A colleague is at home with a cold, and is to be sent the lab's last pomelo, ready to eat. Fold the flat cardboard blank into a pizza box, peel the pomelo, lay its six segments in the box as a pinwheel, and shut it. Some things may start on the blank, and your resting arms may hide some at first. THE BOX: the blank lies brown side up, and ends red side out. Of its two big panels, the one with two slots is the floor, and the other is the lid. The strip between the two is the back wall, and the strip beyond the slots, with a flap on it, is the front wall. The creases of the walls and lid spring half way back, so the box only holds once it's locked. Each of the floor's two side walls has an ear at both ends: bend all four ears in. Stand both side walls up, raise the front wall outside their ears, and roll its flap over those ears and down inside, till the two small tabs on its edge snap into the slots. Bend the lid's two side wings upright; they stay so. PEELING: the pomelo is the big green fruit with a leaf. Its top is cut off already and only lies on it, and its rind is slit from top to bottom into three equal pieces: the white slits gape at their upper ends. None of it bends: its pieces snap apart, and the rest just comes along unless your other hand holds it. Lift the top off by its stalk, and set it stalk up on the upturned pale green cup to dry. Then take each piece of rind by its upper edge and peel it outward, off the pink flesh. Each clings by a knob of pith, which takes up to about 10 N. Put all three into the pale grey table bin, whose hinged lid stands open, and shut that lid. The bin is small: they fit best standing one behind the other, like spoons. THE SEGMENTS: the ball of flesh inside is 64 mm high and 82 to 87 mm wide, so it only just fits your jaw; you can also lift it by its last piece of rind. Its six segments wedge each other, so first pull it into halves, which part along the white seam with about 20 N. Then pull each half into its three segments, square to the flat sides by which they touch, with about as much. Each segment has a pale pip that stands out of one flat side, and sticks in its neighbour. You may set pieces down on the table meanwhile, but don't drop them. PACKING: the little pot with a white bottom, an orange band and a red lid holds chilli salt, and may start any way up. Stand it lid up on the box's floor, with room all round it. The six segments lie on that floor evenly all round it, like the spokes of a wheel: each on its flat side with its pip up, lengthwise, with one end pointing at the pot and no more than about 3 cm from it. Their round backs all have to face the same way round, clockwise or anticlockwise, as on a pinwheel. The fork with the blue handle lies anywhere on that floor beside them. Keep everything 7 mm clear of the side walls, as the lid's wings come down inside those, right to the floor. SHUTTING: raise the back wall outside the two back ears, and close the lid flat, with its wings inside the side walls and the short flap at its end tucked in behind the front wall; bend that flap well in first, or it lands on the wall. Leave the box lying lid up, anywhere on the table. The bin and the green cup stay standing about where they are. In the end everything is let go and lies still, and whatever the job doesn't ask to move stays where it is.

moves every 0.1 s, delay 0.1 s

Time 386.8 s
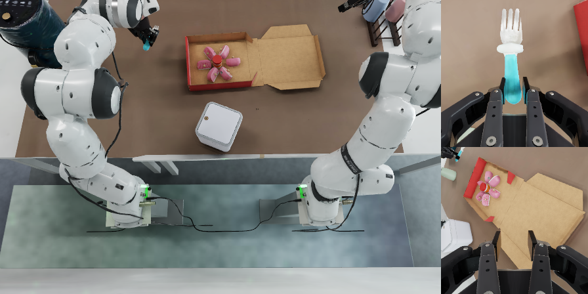C574 R612721440429570494558563552039e618664334 L424762435502600499593498464027e411656323

L530487484501495502490
L535487483501494502490
L527488486501495503490
L529488486501495503490
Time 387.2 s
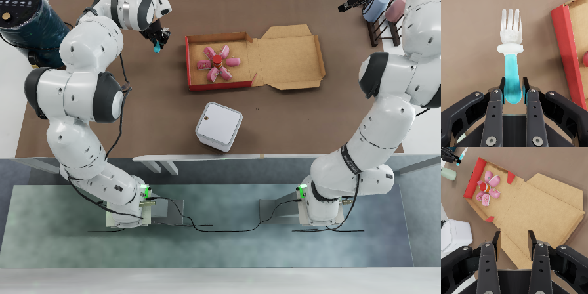C574 R612721440429570494558563552039e618664334 L436762432502600499595498468027e413655321

L530488486501495502490
L535487485501494502490
L527487488501495502490
L528487488501495502490
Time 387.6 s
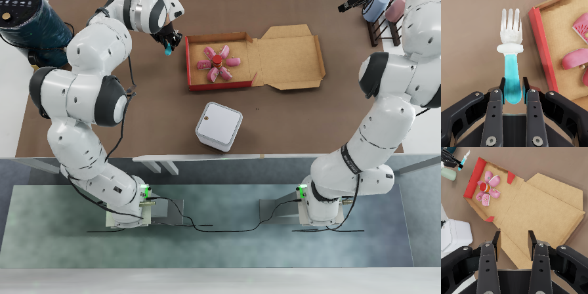C574 R612721440429570494558563552039e618664334 L449762428502600498596498473027e416655320

L530486489502495503490
L535486489502494503490
L528486492502495503490
L530486493501495502490
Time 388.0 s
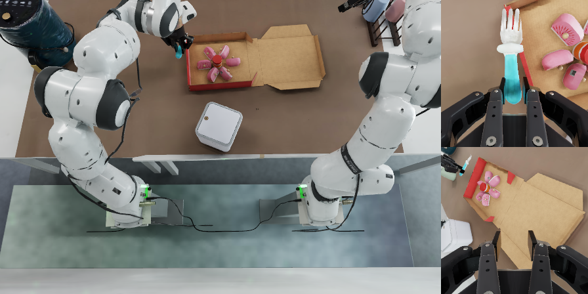C574 R612721440429570494558563552039e618664334 L459761425502600498597498476027e418655319

L531487494501495502490
L535488494501494503490
L528489496501495503490
L530491496500495503490
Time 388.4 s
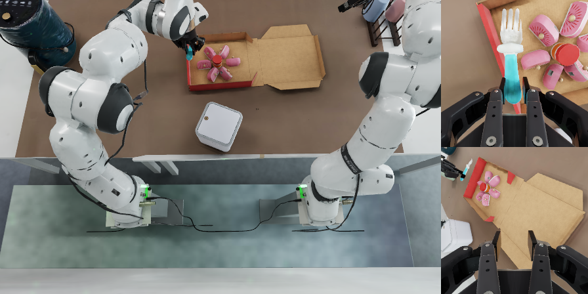C574 R612721440429570494558563552039e618664334 L472760421503600500598497480027e421656319

L532492496500494503490
L537491495500494503490
L529491496500495504490
L531491495500495504490
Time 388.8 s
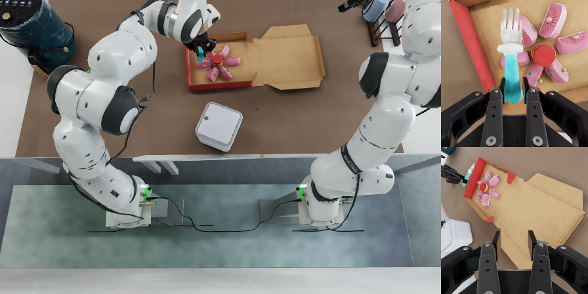C574 R612721440429570494558563552039e618664334 L484760419503600500599497484027e424657319

L532491496500494504490
L537491495500494504490
L529491497500495504490
L531491497500495504490
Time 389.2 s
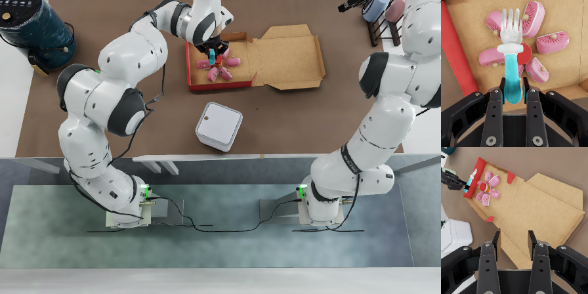C574 R612721440429570494558563552039e618664334 L494760416503600500599497488027e428659320

L532491497500494504490
L537490496500493504490
L529490498500495503490
L531491498500495503490e512513511
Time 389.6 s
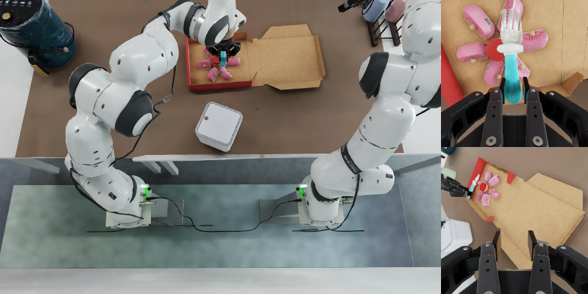C574 R612721440429570494558563552039e618664334 L507759413503600499600497493027e433662321

L533491498500494504490
L537491497500493504490
L529491500501495503490
L526498501501495503490
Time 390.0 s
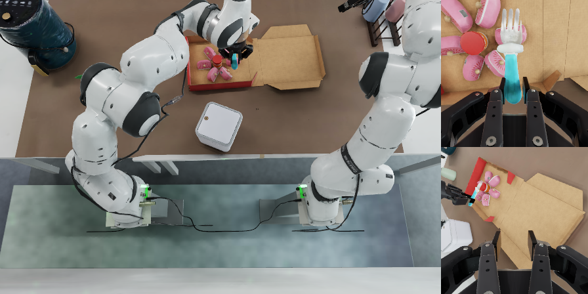C574 R612721440429570494558563552039e618664334 L518759410503600499600497497027e438666323

L523504501501495503490
L521506500501495504490
L517505501501496503490
L511505503501497503490
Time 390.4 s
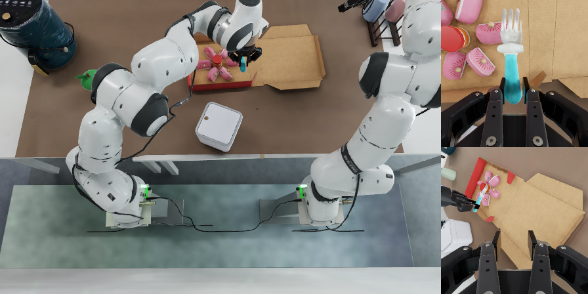C574 R612721440429570494558563552039e618664334 L525763408502600499600498499027e441669325

L504505505501497503490
L500504506501497503490
L499502506502498502490
L499501507502498502490
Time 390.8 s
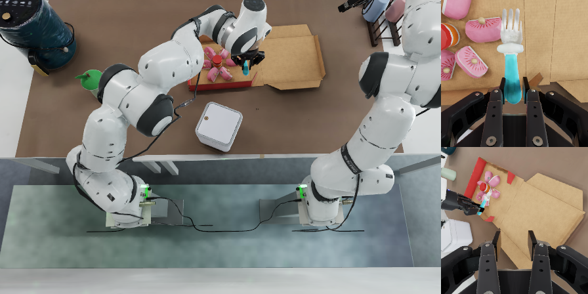C574 R612721440429570494558563552039e618664334 L527768408501600498600499500027e444672326

L500500506502498502490
L499500506502498502490
L500500506502498501490
L500498506502498501490
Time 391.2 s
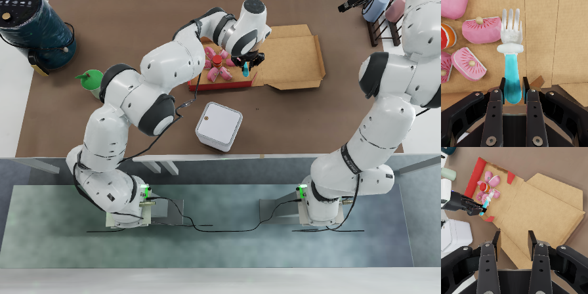C574 R612721440429570494558563552039e618664334 L527770408501600498600499500027e445673327

L499495505502498501490
L499493504502498502490
L498492504502498502490
L498491504502498502490
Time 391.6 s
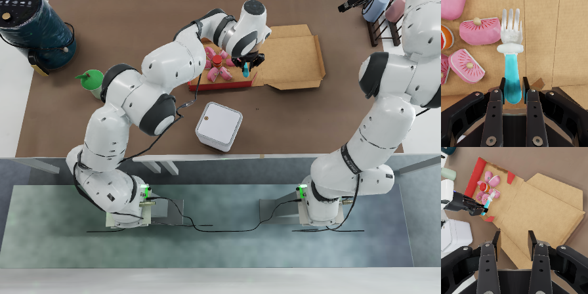C574 R612721440429570494558563552039e618664334 L528771408501600498600499501027e445674327

L498491504502498502490
L498491504502498502490
L498491504502498502490
L498491504502498502490
L499492503
L498493502
L497496501
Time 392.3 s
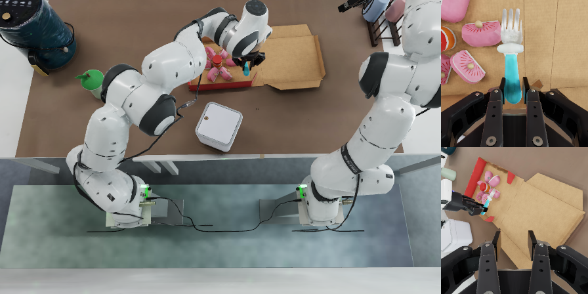C574 R612721440429570494558563552039e618664334 L528770409500600501600500502027e445674327

L496497500
L496498500
L496498499
L496498499
L496498499
L496498500
L496498499
L496498500
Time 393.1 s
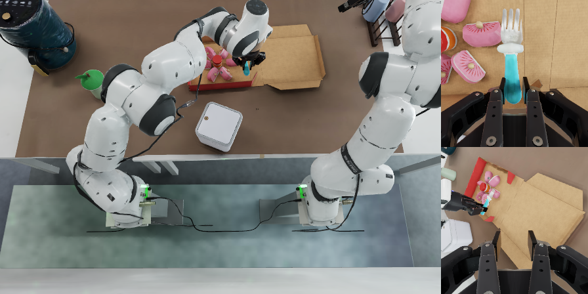C574 R612721440429570494558563552039e618664334 L528770409500600500600500502027e445674327

L497498500
L497498500
L497498499
L498498499
L498498499
L497498499
R500499501 L497505500
R500498502 L497512500
R500498502 L498518500
R500498502 L498523500
R500498502 L499526501
